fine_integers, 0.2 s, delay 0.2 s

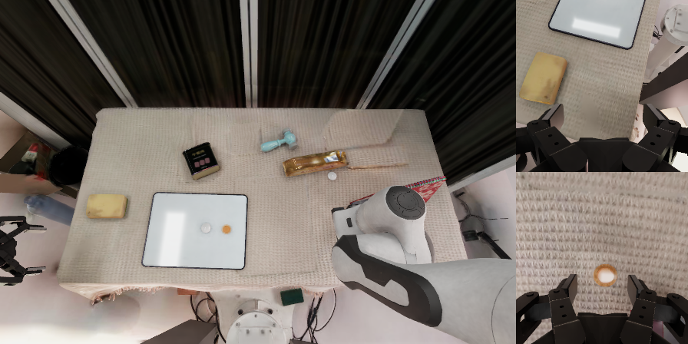R 447 -215 39, 0 -1 -100, 97 26 0, 55. L 261 539 169, 20 -43 -88, -91 -42 0, 85. Camera 260 36 843, 39 5 -92, 17 -99 2
44715,-21506,3923,19111,24893,-137,5475,26097,53877,16893,23719,-15162,5917,8473

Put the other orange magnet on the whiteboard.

44966,-21380,2016,19185,24839,19,5493,26121,53906,16902,23719,-15174,5907,8489
